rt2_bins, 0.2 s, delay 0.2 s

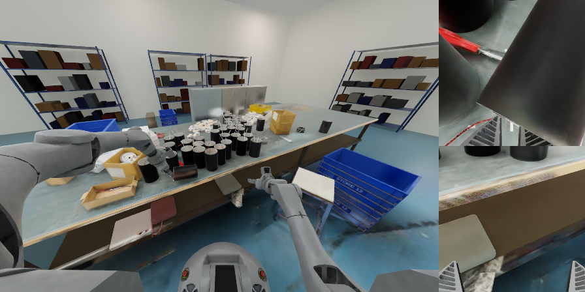R 512 -243 -3, 77 -3 -64, -3 -100 1, 118. L 510 345 37, 22 -22 -95, -71 -71 0, 19. Base. Camera -114 23 640, 86 0 -50, 0 -100 0

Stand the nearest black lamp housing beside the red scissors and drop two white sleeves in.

0 128 128 128 128 128 128 3 128 128 128 128 128 128 212 128 128 128
